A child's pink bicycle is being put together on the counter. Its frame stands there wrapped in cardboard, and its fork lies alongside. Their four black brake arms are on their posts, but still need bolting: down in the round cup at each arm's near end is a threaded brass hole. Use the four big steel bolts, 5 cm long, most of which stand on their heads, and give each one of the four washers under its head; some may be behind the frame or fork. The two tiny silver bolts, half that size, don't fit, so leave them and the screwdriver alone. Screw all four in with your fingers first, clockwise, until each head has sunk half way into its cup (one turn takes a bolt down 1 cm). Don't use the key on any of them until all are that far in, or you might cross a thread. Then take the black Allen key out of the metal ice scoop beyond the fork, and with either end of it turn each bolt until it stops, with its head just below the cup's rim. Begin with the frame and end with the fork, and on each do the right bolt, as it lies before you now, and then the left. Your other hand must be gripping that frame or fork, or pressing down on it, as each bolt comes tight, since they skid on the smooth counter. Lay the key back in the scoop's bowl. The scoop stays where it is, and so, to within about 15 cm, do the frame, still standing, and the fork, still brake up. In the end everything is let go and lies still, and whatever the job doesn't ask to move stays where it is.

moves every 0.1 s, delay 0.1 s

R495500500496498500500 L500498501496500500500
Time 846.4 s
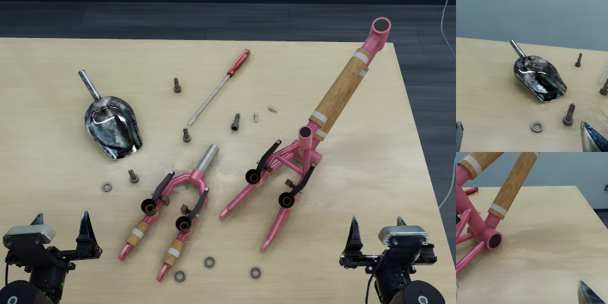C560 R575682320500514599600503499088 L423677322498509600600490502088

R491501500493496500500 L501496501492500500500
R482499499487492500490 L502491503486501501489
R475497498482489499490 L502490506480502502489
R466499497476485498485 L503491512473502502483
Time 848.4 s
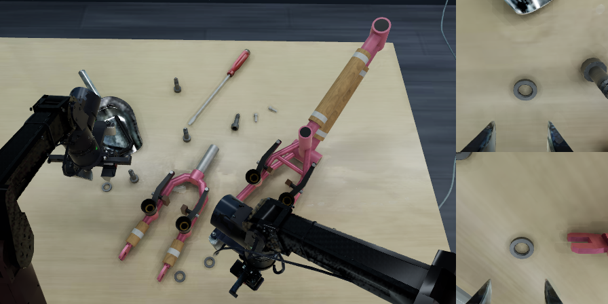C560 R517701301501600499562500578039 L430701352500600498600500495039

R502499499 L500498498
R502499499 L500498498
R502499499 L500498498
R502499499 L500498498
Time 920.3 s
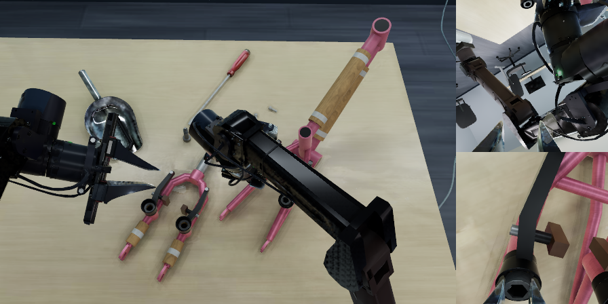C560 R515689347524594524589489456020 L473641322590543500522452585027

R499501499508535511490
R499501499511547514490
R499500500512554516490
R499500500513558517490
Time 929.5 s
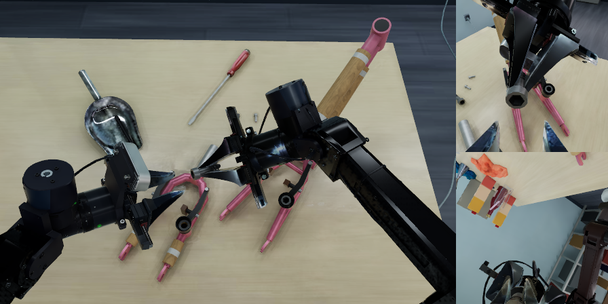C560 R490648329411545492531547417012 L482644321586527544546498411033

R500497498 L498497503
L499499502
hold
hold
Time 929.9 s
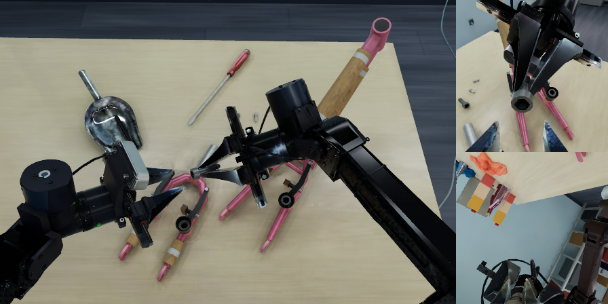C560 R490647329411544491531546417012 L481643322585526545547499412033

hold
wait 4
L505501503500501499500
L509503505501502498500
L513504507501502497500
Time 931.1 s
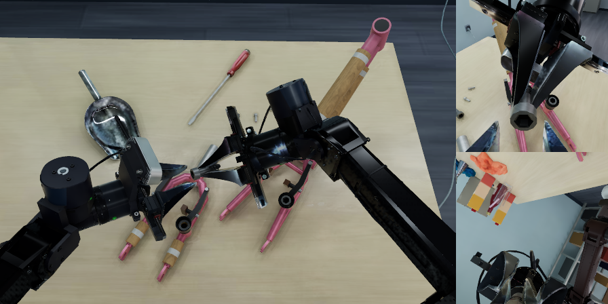C560 R490647329411544492531546417012 L487646326587523543545498411033

L503499502
L501497501501500500466
L501498500500500500466
L501498500500500500480
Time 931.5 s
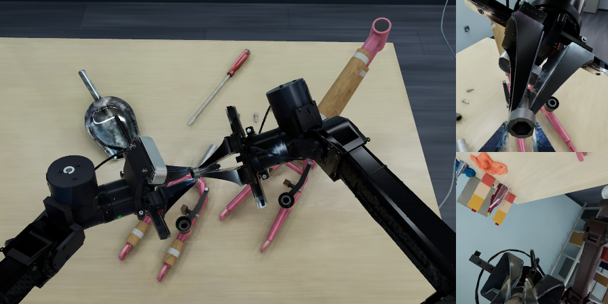C560 R490647329411544492531546417012 L488646326587522543545498411020

L500498501500500500481
L500499501500500500481
L500499500501500500481
hold
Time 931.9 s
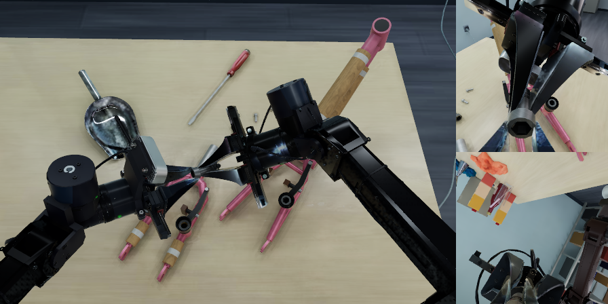C560 R490647329411544492531546417012 L488646326587523543545498410020

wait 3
R499500500500500500518
R499500500500500500518
R499500500500500500514
hold
hold
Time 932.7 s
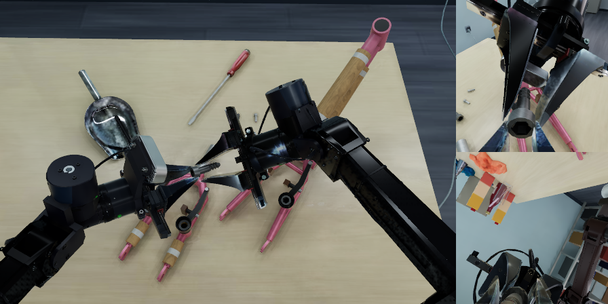C560 R490647328411544491531546417028 L488645326587522544545499411020

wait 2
R508497502 L493498496
R516493502 L486497492
R528494506502501496500 L485502495485496498490
R535497510504501491500 L489510498469493496490
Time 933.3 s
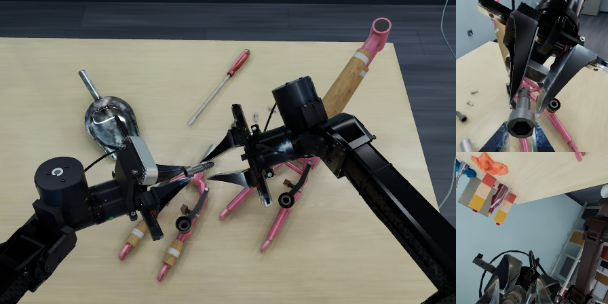C560 R495645330411545493530546417028 L484643325587522545547496412020

R526521524510499480510 L496518505453487493490
R515547538514498469510 L503522509445482492490
R502561546517494468511 L505526510441477492490
R495559548519491471507 L504526509441474493490
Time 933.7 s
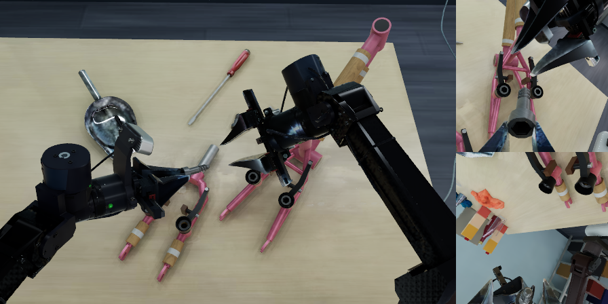C560 R501656343427569500546548425040 L485649328581540543558444441020

R488554549519490477506 L503526507443470494490
R485554548518490480500 L502527505444468496490
R485555547517491482500 L500528502445465497490
R486555547516492484500 L498529500447462499490
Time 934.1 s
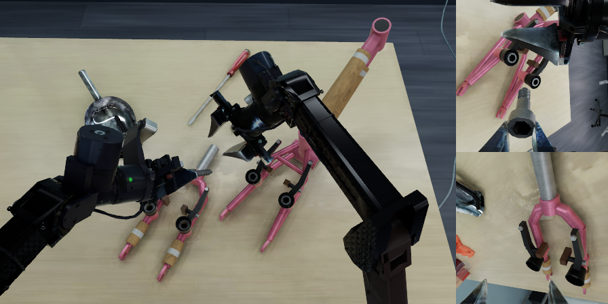C560 R495677361446584509566549443046 L486657331569562537562423513020

R490550542514493487500 L497528497449459501490
R494545536512495489500 L496528495451457503490
R497533526509496491500 L493527493454453506490
R498523519507497493500 L490527491457451509490
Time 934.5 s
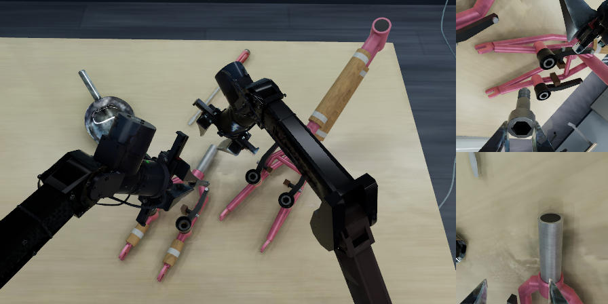C560 R491695374456588517576546455046 L487666331552582526537451579020

R499511509504498496500 L488525489461449511490
R501504504503499498500 L486524488464447514490
R501501502 L484521486468445517490
L481520484472443520490
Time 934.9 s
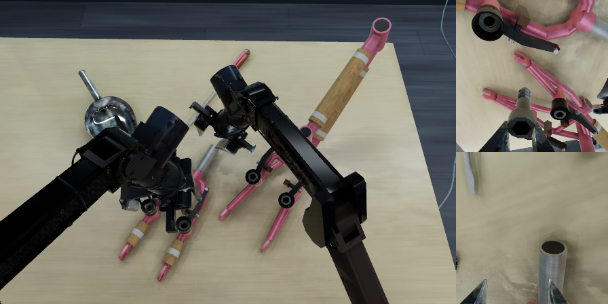C560 R490699376458589518578546457046 L485673329527595513482492598020

R501498501 L480518484478447520490
R502498501 L480517485483452521490
R501498501 L483518488490469515490
L487520490494483510490
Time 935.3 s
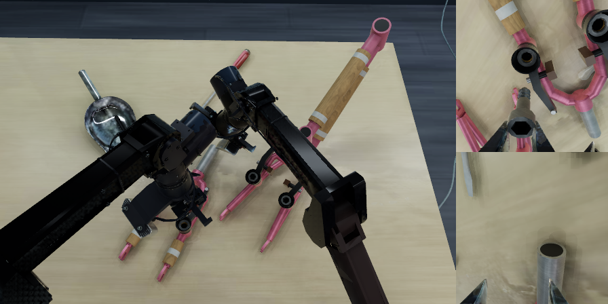C560 R491699376458589519578546458046 L481679325503600502433501574020

L490513493496492506490
L494506496498497504490
L494503495498499503490
L493502495498499504490
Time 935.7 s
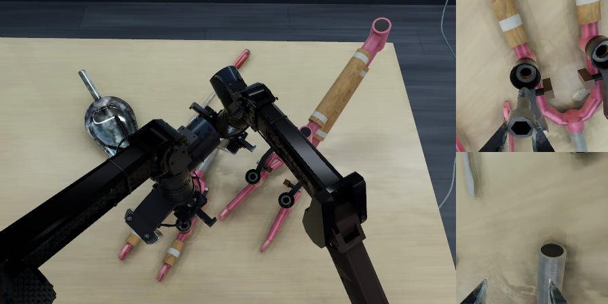C560 R491698376458589520578546458046 L480682325501600501429500570020

L493502494497499504490
L493502494497499503490
L495501495498500502490
L497501497
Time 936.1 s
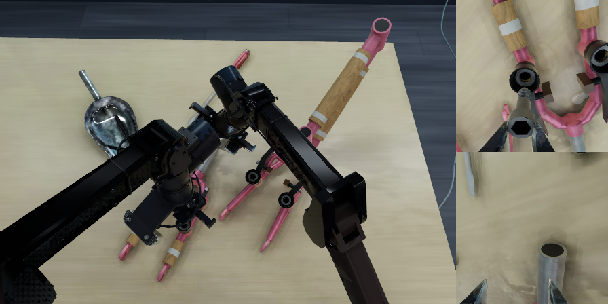C560 R491698376459589520578546458046 L479683324499600500428499570020

L498500498
hold
hold
hold
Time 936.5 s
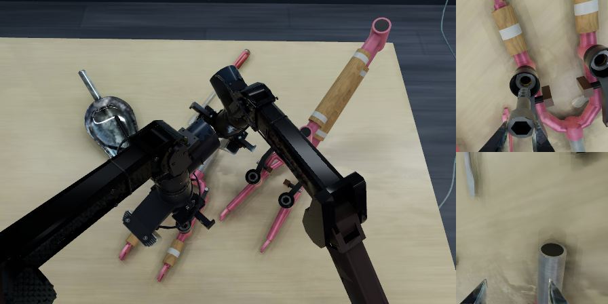C560 R491698376459589520578546458046 L479683324498600499428499570020

hold
R501503498
R502506497
R504512496
R505516495
R504518497501500500493
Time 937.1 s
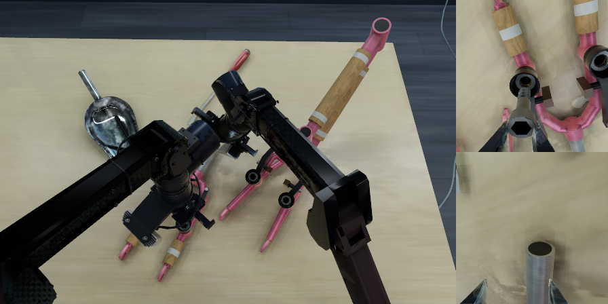C560 R492703373459590518579544458046 L479683324498600499428499570020

R501517500501500501493
R498515503501500501494
R495514505
R496509504
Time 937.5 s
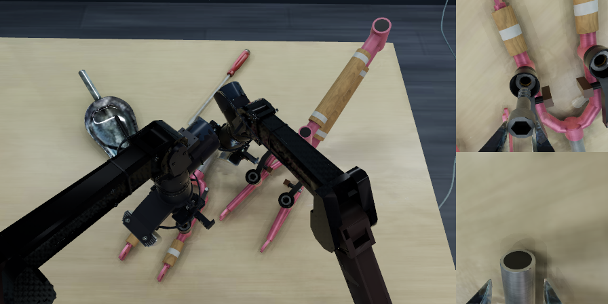C560 R492707374459589520579546459038 L479683324498600499428499570020

R498509501
R499506500500501500463
R500506500500501500463
R499504501500501500477
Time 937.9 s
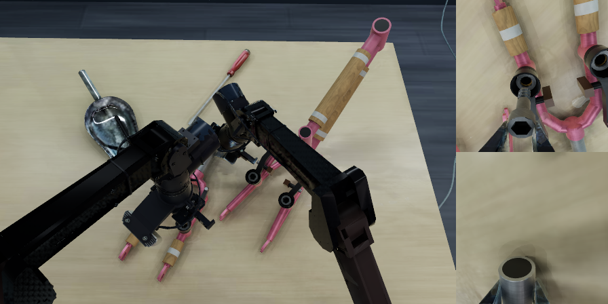C560 R492708374459589520579546459025 L479683324498600499428499570020

R499504501500500500477
R499504500500500500477
R499503500
R499503501
R499503501
R499503501
R499502501
R499502501
hold
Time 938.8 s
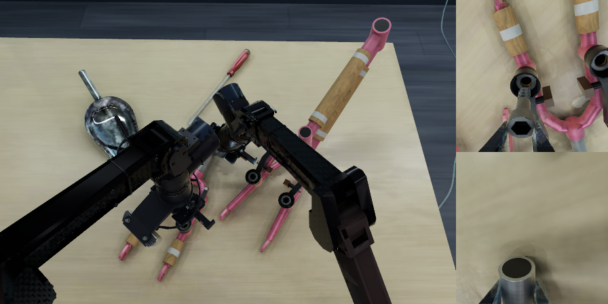C560 R492708374459589520579546459025 L479683324498600499428499570020

hold
hold
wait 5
L501507502500499499490
L502515504500498498490
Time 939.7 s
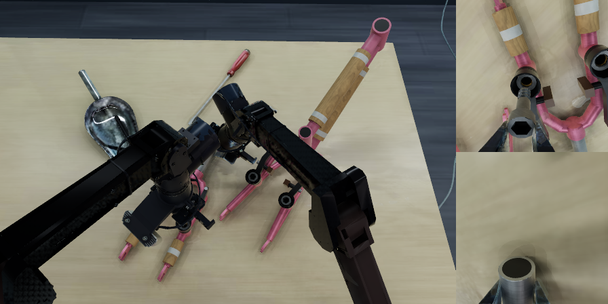C560 R491708374459589520579546459025 L478683323498600499428499570020

L503520504
L504520504
L504520503
L503520502
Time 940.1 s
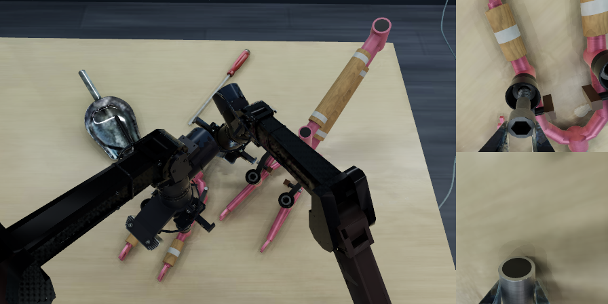C560 R491708374459589520579546459025 L479690324499600500427500568020

L502517501
L501514501
L501510501500504500490
L501508501500507500490
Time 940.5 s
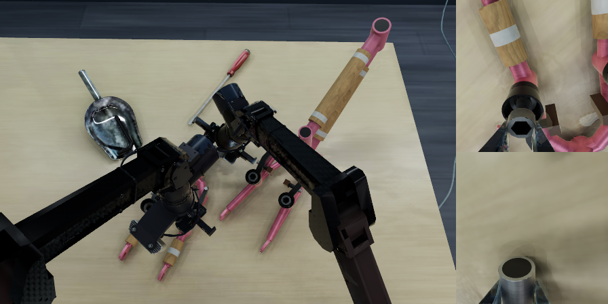C560 R491708374458589520579546459025 L479695324500600500427500569020

L501505501500520500490
L501504500499531500490
L501504499499546500490
L501503499499555500490
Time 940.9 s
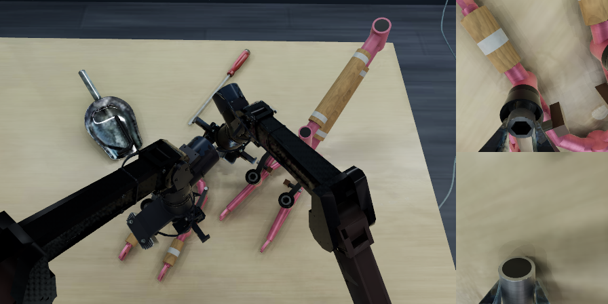C560 R491708374458589520579546459025 L479696324500600499455501589020

L500502498499561500490
L500502498499563500490
L499502498499563500490
L498502498499564500490
